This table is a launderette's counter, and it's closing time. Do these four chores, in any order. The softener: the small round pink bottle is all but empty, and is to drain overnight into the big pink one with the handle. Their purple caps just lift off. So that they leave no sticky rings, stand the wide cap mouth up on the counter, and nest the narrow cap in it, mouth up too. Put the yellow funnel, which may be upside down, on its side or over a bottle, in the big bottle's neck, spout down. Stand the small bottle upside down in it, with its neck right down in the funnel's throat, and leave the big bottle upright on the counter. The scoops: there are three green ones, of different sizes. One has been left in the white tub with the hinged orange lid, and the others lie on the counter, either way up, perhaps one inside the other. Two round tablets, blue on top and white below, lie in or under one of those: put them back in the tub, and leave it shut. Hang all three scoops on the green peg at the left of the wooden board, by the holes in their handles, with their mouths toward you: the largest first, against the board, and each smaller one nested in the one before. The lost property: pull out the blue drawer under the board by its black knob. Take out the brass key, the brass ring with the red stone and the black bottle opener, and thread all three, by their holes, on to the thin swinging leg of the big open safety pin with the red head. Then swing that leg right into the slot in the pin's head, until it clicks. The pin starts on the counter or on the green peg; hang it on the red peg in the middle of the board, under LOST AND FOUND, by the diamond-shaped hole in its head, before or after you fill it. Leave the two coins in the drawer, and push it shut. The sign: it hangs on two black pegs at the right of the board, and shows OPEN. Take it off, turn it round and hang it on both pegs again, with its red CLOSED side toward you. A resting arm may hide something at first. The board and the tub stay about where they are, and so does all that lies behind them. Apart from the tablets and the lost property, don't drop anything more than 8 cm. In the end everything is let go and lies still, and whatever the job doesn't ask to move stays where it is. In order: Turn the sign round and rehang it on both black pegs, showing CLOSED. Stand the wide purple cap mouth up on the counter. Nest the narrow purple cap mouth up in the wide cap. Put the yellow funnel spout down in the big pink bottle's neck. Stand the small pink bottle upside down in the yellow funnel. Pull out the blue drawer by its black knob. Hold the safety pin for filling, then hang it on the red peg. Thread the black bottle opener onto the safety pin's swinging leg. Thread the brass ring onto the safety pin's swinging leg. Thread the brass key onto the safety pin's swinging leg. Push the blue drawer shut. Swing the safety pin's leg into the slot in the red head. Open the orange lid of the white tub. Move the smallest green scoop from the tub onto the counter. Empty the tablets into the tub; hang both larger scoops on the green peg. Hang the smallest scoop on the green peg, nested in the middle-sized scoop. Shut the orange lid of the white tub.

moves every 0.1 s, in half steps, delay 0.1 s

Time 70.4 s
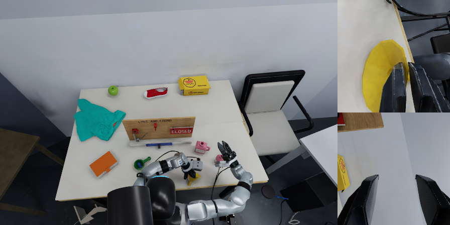C557 R569733356450464579526407474043e577733284 L539777321551579466480472406007e479732315

L498506498
L498506500
L498504500
L498506500
L496506500
L496506500
R500516496497506514526 L498476498
R503532490492512528526 L498444498
R498520494497510524514 L500446498
R498516496498512528500 L515450511509502488494
R500526492496516532500 L522458531525500481494
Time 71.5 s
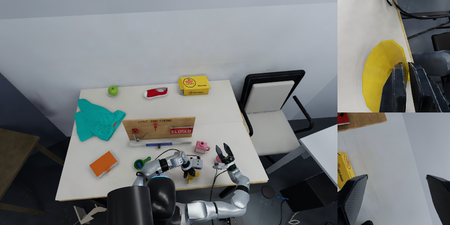C557 R569737355460462584536410476068e578734280 L538771323549581469482474405007e478729316

R501538486494518540500 L527450552539500478494
R501534488494518540500 L529448556543500476494
R501536488494518542500 L531446558543500476494
R501540488492518542500 L531444556543502476494
R501544486492518540500 L531444558545502476494
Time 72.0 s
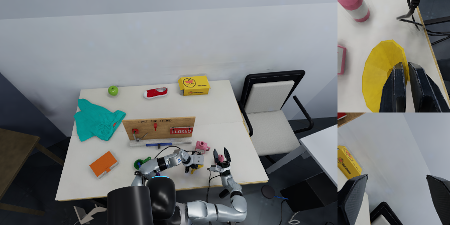C557 R570745352482460590556421476068e578737275 L542764333559580491482502402007e476727317

R499546486492518540500 L529444558545500476494
R499548484490518540500 L529442558545500476494
R497546484490518540500 L529442558545500478494
R497546484490518540500 L529440560547500479494
R497548484490518540500e483538477 L527442562547500479494
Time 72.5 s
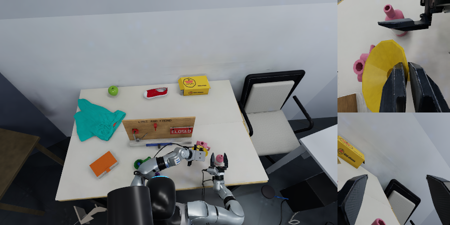C557 R571756349509465593575440470068e575744271 L548755347571569518486538409007e476726317

R497550482490516540500e481536477 L527442560547500479494
R495546484490516540500 L527442558545500478494
R493542486492516540500 L523466549539500480494
R493548482490516540500 L520488541535500484494
R493550482490516540500 L511496525521502489494
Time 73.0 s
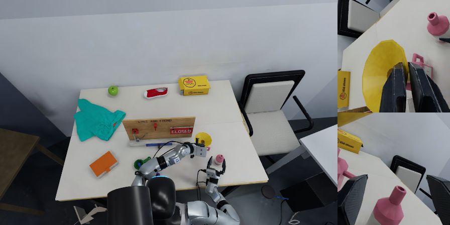C557 R571765346530477593584460463068e572750267 L552749357577552536493563422007e477727317

R493550482490516540500 L505490512512502495494
R491548481490516542500 L504486504506502496494
R491548481490514540500 L502486504
R491546481490514538500 L502486502
R491542483492512534500 L502488502
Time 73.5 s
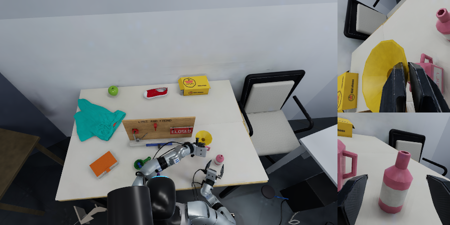C557 R572776342548497588586484452068e568755265 L553750360579548538495568427007e478729316

R489532487492510528500 L502488502
R490526495495506522500 L502488500
R492520502497504516500 L502492502
R494516506497502514500 L502496500
R498514508497502512500
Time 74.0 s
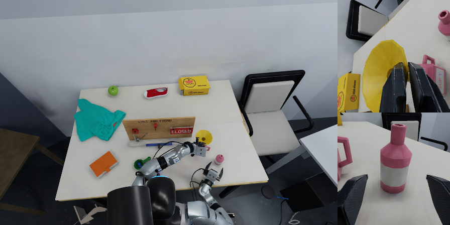C557 R573782341554509584584495446068e566757265 L553749360579547539495568427007e478728316

R498514508499502510500e488512499
R498514508499502510500e488514499
R496508506500500508500
R492502506
R488500503
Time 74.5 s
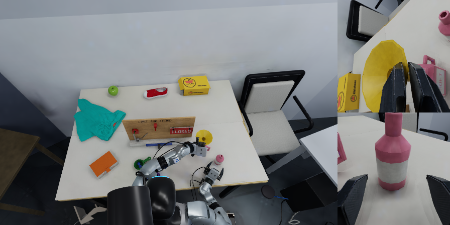C557 R575785342556514582583499444068e565759265 L553749360579547539495568427007e478728316

R488498503
R488498501
R488498501
R490498501
R490498501
R494498502
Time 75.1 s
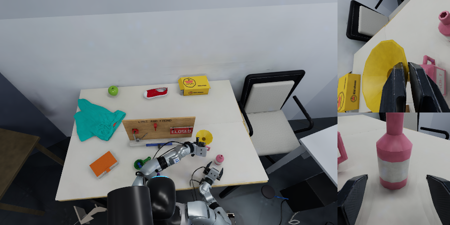C557 R574785342555514582583500445068e565759265 L553749360579547539495568427007e478728316

R496498502
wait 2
L498504500
L498508500502500500494
L498512500
L496516502
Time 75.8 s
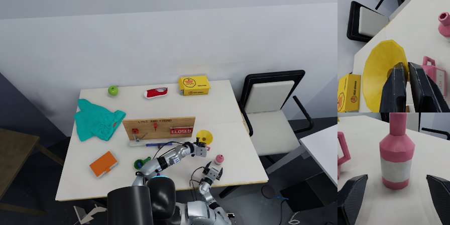C557 R573784342554513583584500445068e565759265 L553749360580546539495569428007e478729316

L496514502
L498514502
L498514500
L498516502
L496516502
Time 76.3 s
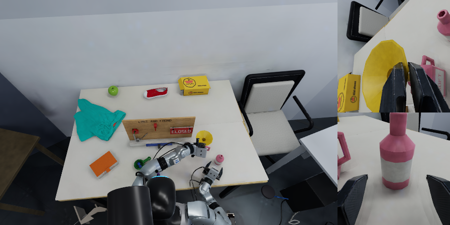C557 R573784342554513583584500445068e565759265 L553751359580546539495569428007e478730316

L496516502
L496518502
L498516502
L498512502
L498510502
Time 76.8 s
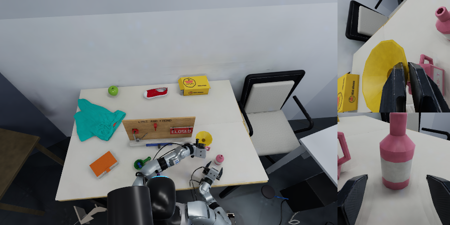C557 R573784342554513583584500445068e565759265 L553752359580546539495569428007e478731316

L496508502
L496508502
L496508502
L498506502
hold
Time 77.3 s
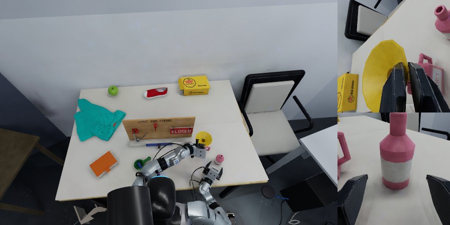C557 R573784342554513583584500445068e565759266 L553753359580546539495569428007e478731316

hold
hold
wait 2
R509502515
R517502525
R525508527
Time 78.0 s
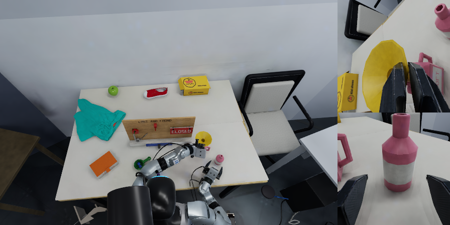C557 R573784345553512584584500446068e565759267 L553754360579546539495569428007e478731316

R525510521
R521508515
R517506511
R517504511
R517504513500504500500
